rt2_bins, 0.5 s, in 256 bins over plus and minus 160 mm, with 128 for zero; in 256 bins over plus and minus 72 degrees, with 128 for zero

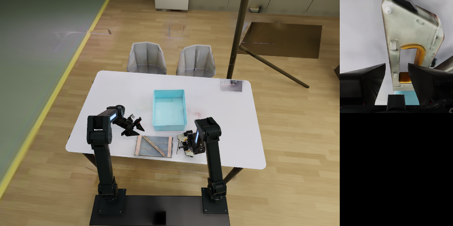R 360 -172 15, 49 9 -87, -17 99 0, 33. L 366 147 201, -8 -66 -75, -28 74 -62, 42. Camera -152 -27 1216, 54 -1 -84, -1 -100 0

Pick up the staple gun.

0 128 128 128 128 127 129 255 128 128 128 128 128 128 128
